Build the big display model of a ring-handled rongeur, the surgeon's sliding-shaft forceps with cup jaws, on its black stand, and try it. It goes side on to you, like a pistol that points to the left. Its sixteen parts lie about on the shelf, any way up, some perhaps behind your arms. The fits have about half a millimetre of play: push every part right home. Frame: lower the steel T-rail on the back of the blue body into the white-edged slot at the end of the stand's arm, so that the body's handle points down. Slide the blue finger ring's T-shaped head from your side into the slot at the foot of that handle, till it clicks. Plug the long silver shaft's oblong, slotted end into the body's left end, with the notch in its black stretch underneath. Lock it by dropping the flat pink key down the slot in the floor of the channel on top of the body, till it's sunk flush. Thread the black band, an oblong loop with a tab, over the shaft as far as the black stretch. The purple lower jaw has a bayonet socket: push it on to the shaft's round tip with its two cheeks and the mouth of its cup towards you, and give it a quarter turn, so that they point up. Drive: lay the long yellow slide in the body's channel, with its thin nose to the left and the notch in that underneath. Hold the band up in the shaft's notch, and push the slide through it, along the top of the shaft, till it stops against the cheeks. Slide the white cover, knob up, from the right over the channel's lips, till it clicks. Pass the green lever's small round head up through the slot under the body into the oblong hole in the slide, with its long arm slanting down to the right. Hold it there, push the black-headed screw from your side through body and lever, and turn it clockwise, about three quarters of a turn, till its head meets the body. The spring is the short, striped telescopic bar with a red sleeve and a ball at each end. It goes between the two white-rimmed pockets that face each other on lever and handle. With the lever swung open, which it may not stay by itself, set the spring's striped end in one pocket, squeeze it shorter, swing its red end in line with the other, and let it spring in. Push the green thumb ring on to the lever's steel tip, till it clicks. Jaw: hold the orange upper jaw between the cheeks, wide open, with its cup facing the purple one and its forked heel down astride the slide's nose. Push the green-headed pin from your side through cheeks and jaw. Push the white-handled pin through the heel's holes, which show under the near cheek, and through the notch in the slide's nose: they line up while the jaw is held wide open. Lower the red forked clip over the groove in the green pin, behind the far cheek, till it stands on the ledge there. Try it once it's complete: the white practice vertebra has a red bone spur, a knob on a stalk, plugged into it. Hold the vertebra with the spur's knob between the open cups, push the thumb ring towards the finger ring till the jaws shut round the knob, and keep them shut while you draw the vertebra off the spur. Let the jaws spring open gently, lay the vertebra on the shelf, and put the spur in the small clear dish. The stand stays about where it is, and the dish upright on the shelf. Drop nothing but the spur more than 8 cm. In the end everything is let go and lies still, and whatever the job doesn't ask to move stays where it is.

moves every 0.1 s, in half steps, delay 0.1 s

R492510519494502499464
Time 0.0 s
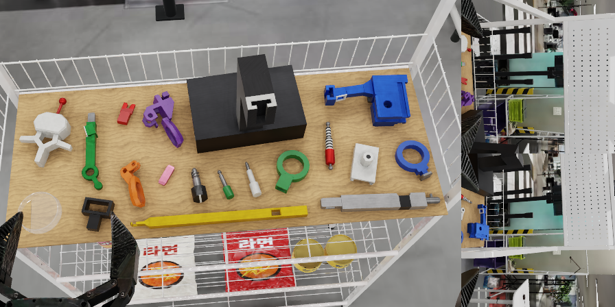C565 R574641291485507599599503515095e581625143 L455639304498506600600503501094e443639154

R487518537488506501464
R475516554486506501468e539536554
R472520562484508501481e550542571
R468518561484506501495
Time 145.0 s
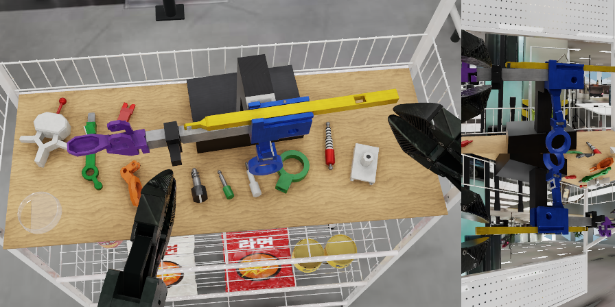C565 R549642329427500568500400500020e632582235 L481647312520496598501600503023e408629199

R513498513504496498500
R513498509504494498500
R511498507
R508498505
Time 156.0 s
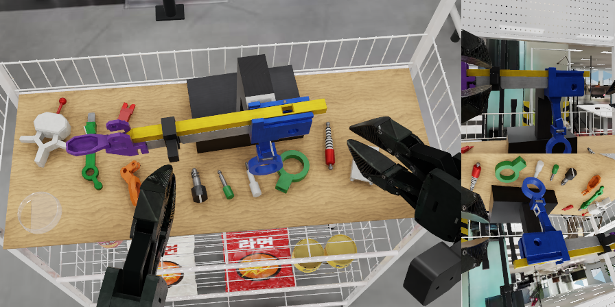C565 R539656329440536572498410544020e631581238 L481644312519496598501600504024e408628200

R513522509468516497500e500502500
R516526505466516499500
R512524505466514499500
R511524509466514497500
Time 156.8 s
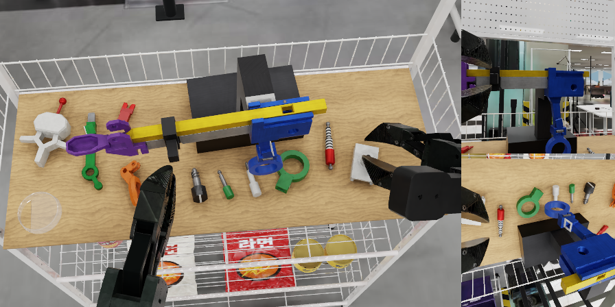C565 R547669330458572555509443582020e627579243 L481644312519496598501600504024e408628200

R515522513468516497500
R515524511468516497500
R513520511472514498500e469510527
R509512509480510498500e478510518
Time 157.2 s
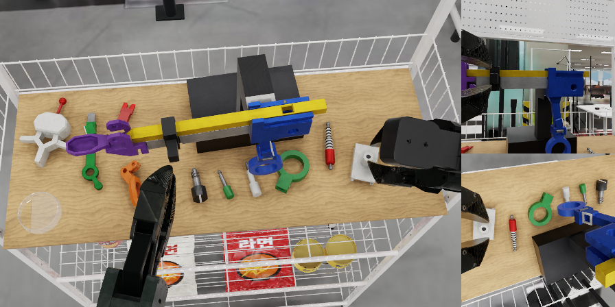C565 R550675331465585541517463591020e621579249 L481644312519496598501600504024e408628200

R504512504482508500500
R502514504484506499500
R503512506486506499500
R502510502486506499500
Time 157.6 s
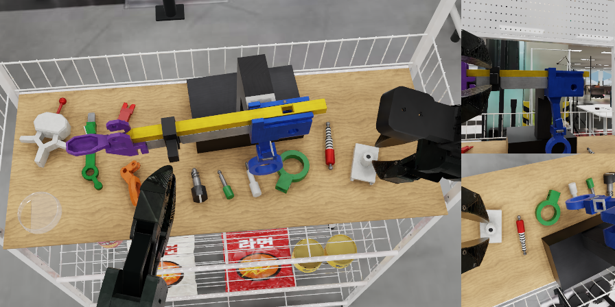C565 R552678332469590531522475594020e617580252 L481644312519496598501600504024e408628200

R502504502492504499500
R498504504492504501500
R500508502488506501500
R500506504490504499500
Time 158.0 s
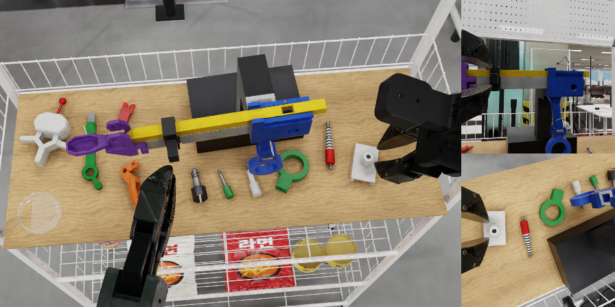C565 R554680332470592526526482595020e615580254 L481644312519496598501600504024e408628200

R498502502
R496500500
R494500499
R494500499
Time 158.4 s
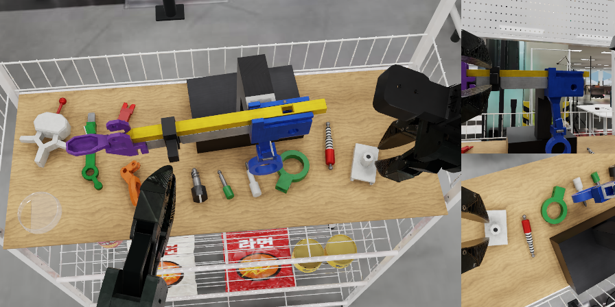C565 R554681332471593523527485595020e613580256 L481644312519496598501600504024e408628200

R494500499
R498500498
hold
R494512501
R492520503
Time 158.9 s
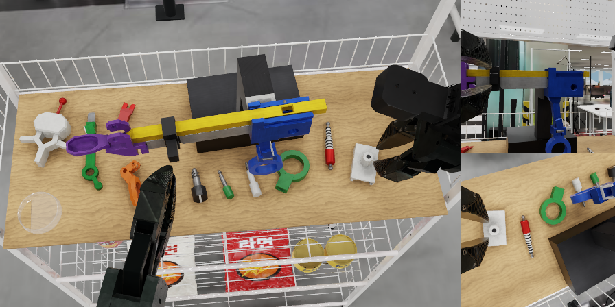C565 R554681332471593523527485595020e612580256 L481644312519496598501600504024e408628200

R492524505
R495518506502502500500
R498516504
R496514504
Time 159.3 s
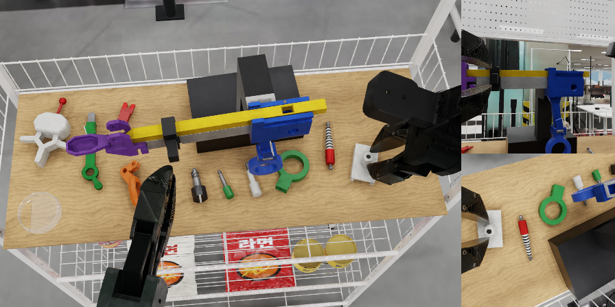C565 R552684333471593523527485595020e610582257 L481644312519496598501600504024e408628200

R493514505
R493514505
R495512506
R500506504500500500480
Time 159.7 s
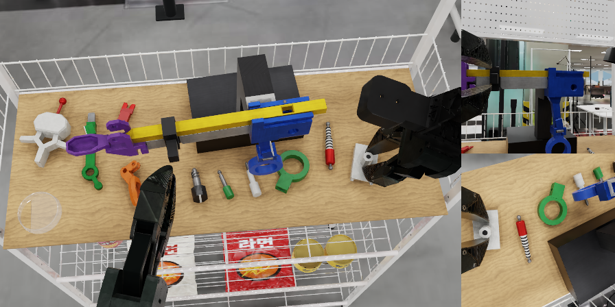C565 R551687333471593523527485595020e609584258 L481644312519496598501600504024e408628200

R500502504500500500480
R500500502500500500486
R500500502502500500486
R502502500502500500486
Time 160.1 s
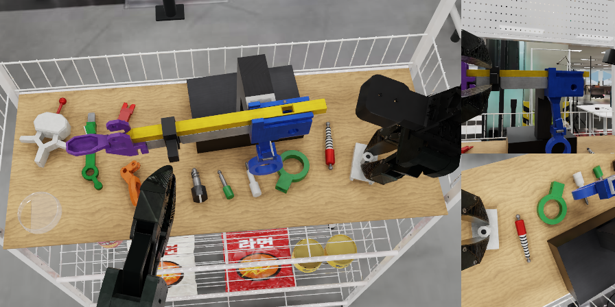C565 R551688334471593523527485595015e608584258 L481644312519496598501600504024e408628200

hold
hold
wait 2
R502478498
R504456498
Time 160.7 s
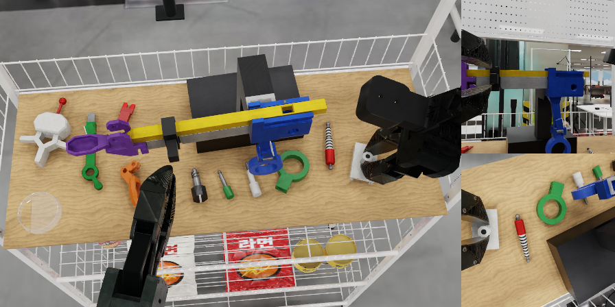C565 R551688333471593523527485595015e609584257 L481644312519496598501600504024e408628200

R508430503500516502490
R512420505500528504490
R513422507502534504490
R515430507502538502490
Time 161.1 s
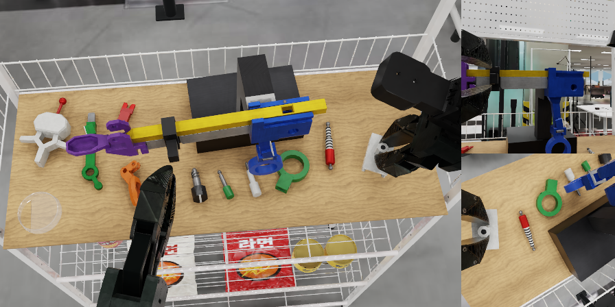C565 R554678333473593525538486592015e612580256 L481644312519496598501600504024e408628200

R514434505502538502490
R509434507502538504490
R501434506502540504490e498510500
R493438505500540504490e490514505
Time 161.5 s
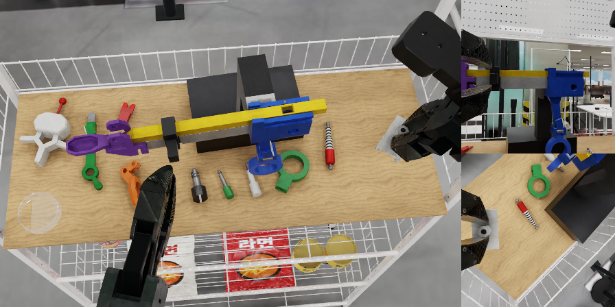C565 R558664333482592534565486575015e614577255 L481644312519496598501600504024e408628200

R476440502499538506490
R470438503502538504490
R458440500500540504490
R450442502500540504490
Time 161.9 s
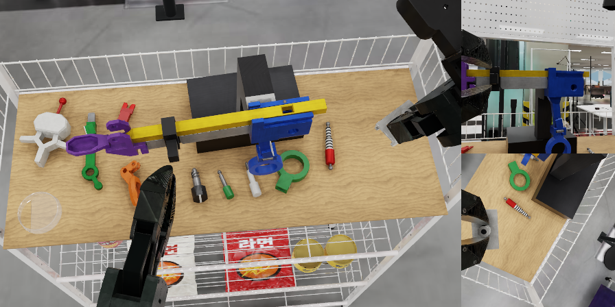C565 R554653333491592537584487553015e611579257 L481644312519496598501600504024e408628200

R440444503502538504490
R436442500502538504490
R434446496500536504490
R434448496500534502490
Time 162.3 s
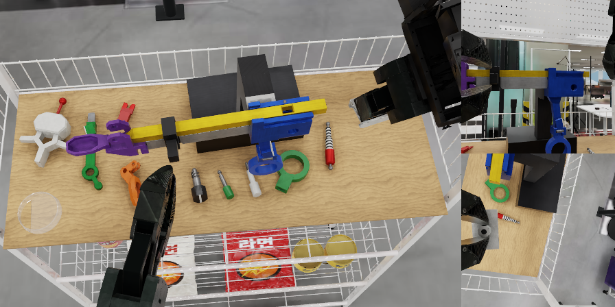C565 R543642333500592539596489526015e605579261 L481644312519496598501600504024e408628200

R450468498500522502490
R466488497500508502490e487468509
R484498499e495462506
R486494501502502498490
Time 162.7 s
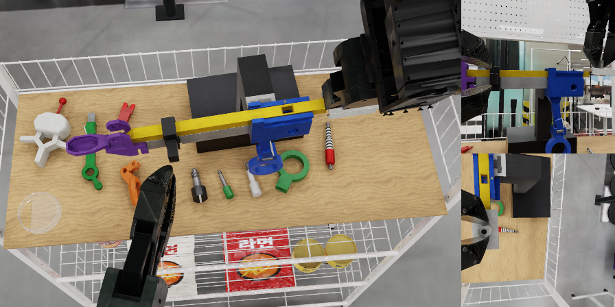C565 R535637332504593538599491513015e599576264 L481644312519496598501600504024e408628200

R482496498
R480496496500502500490
R488496499e496478504
R492498499e498478502
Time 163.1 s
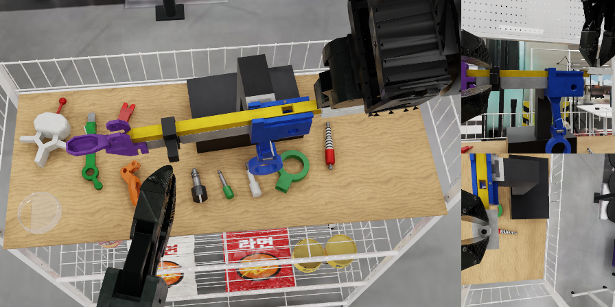C565 R533637332505592538599490511015e598574264 L481644312519496598501600504024e408628200

R498494502
R496496500
R494496499
R494496499
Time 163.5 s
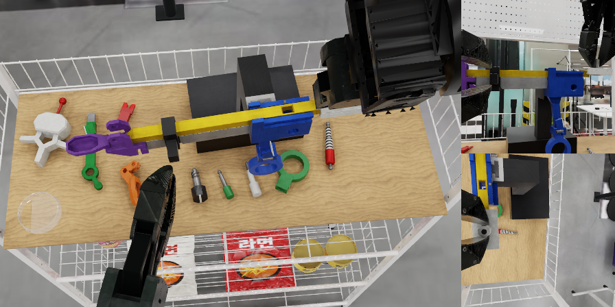C565 R533637332506592538599489510015e598572265 L481644312519496598501600504024e408628200

R496496500
hold
hold
hold
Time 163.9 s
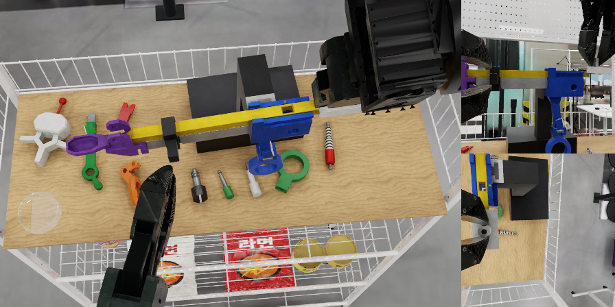C565 R532637332505592538599490511015e597571265 L481644312519496598501600504024e408628200

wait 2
R496504500502500498490
R494506497502498496490
R494508495503498494490
R498510498503498492490e490476503
R500508498503498494490e494476501
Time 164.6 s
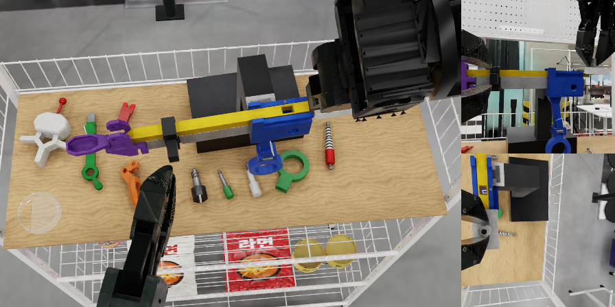C565 R531637332506592539599488511015e597571265 L481644312519496598501600504024e408628200

hold
hold
hold
hold
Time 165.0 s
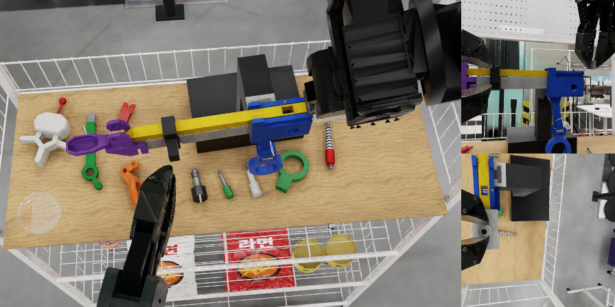C565 R530638331508591540598486512015e596568265 L481644312519496598501600504024e408628200

R502500502496502500490
R500500502494502497490
R494498499
R490500497e486474503
R488500497e488470503
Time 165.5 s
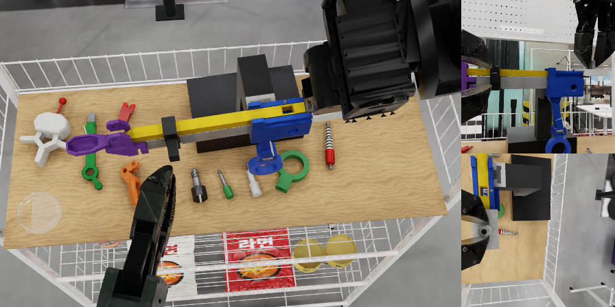C565 R530638331509592538598485512015e594567266 L481644312519496598501600504024e408628200

R488500497
R490500497
R494500497
hold
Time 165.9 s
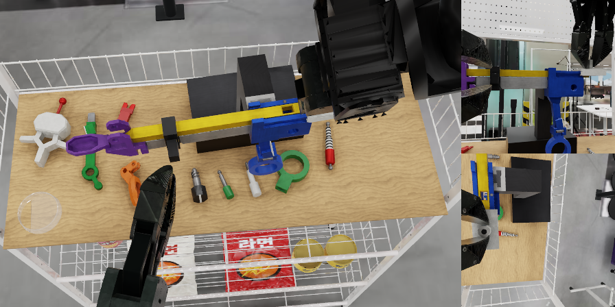C565 R528638331510592538598485512015e592564266 L481644312519496598501600504024e408628200

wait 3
R486500499
R476502496
R472500496
R470500495e478484504
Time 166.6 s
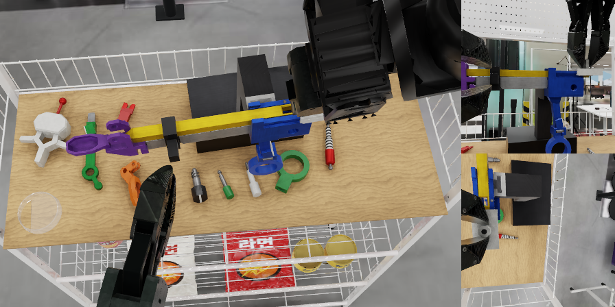C565 R526638331510592538598484512015e590564267 L481644312519496598501600504024e408628200

R466502495e474480504
R459502492
R459502492499496506490
R451502490499496508490
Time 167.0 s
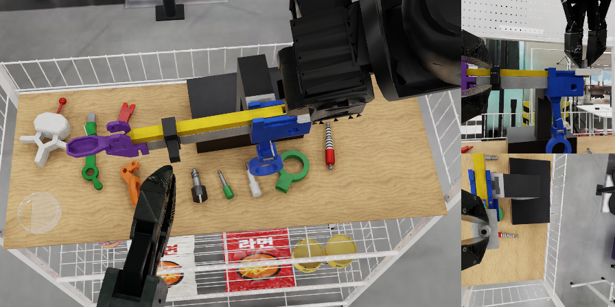C565 R525638331514591538598481509015e587561267 L481644312519496598501600504024e408628200

R447502489499496508490
R443502489499494508490e472486504
R445502491499494508490e472484504
R442502493499494508490
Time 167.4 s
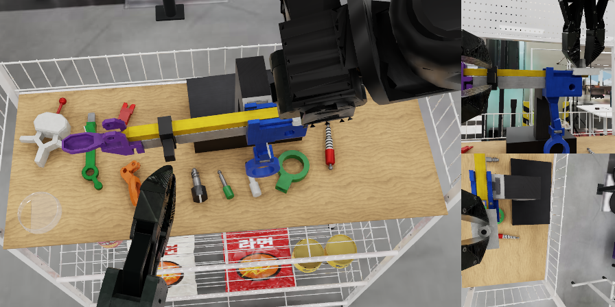C565 R524638330515591538598481509015e586560267 L481644312519496598501600504024e408628200

R442502495499496510490
R446502497501496510490
R448500499501494508490
R452500502501494508490
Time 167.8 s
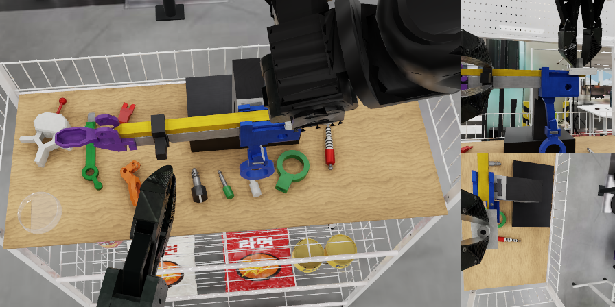C565 R522638329514592538598481509015e584559268 L481644312519496598501600504024e408628200

R454500502501496508490
R456500502501496508490
R460500502501496508490
R461500505501496508490
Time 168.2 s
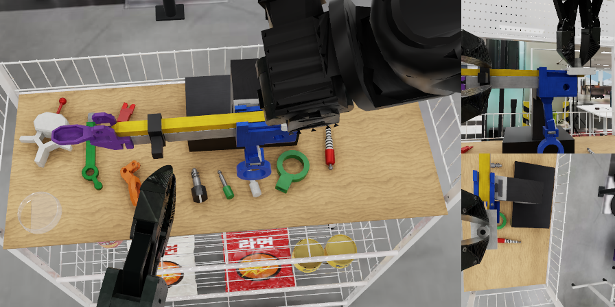C565 R521638328514592538598481510015e584559268 L481644312519496598501600504024e408628200

R461500505501496508490
R461500505501496508490
R461500505501496508490
R461500505501496508490
R461500505501496508490
R461500505501496508490
R461500505501496508490
R461500505501496508490
R461500505501496508490
R470500503501498508490
R476500504501498506490
R482500502
R488500501500498504490
R492500501500498502490
R498500500500500500490
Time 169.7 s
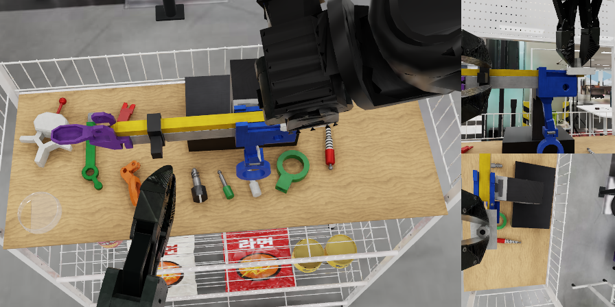C565 R521638328514592537598481510015e584559268 L481644312519496598501600504024e408628200

hold
R498500500502500500514e498486498
R498500500502500500507e498488498
R498500500500498500505
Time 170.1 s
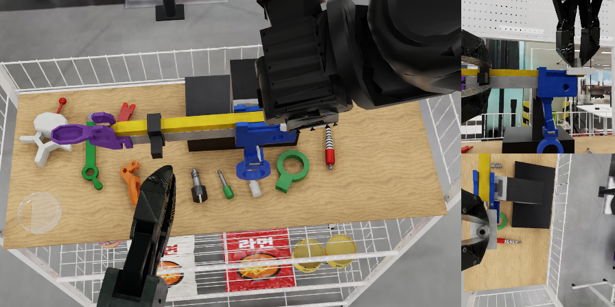C565 R520638329514592538598481510018e583558268 L481644312519496598501600504024e408628200

hold
hold
hold
hold
